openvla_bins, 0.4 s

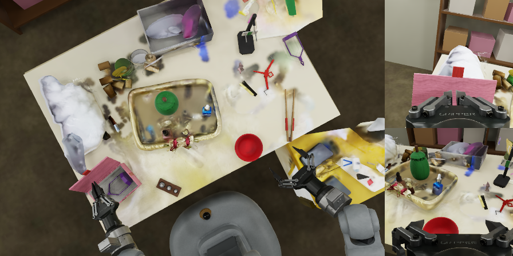R 291 96 1057, -55 -56 61, 74 -67 5, 102. L -334 192 1084, -51 -75 42, 79 -60 -12, 8. Camera 1263, 0 -6 -100

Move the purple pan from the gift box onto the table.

128 128 128 128 128 128 255 130 142 153 133 175 96 70
